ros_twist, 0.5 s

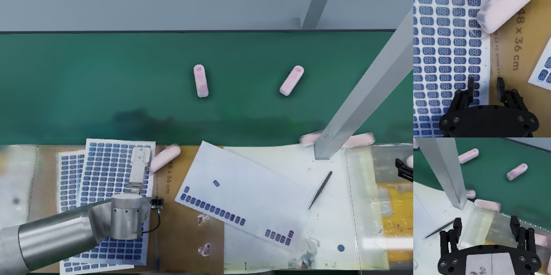R 363 -429 236, 74 31 -60, 40 -92 2, 70. L 323 152 23, 34 -2 -94, -4 -100 0, 34. Camera 111 6 1052, 34 0 -94, 0 -100 0

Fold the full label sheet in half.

right_twist: {linear: {x: 0.000, y: 0.000, z: 0.000}, angular: {x: 0.00, y: 0.00, z: 0.00}}
right_gripper: {position: 0.070}
left_twist: {linear: {x: -0.001, y: -0.004, z: -0.010}, angular: {x: 0.02, y: 0.02, z: -0.03}}
left_gripper: {position: 0.033}
